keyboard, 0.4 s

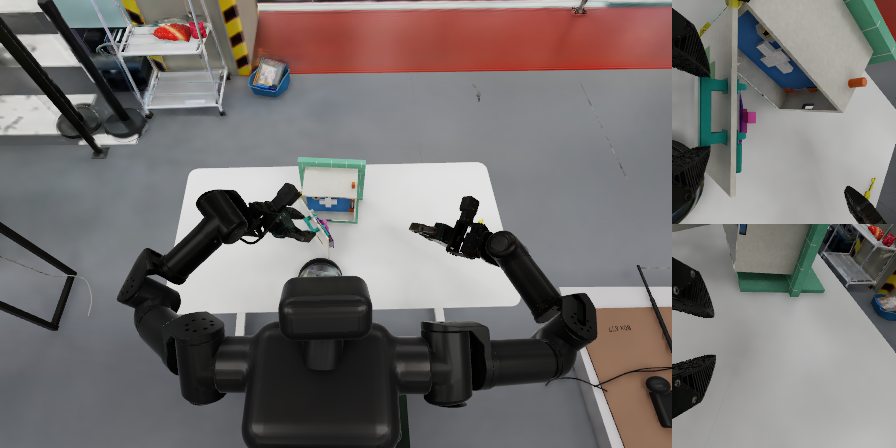R 255 1144 611, -48 71 51, 79 60 -11, 36. L -94 1077 594, 56 76 33, 53 -3 -85, 63. Camera 1256, -1 87 49, 100 1 0

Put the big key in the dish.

R> d43 f8 w10 l6 L> d14 w6 q8 x41
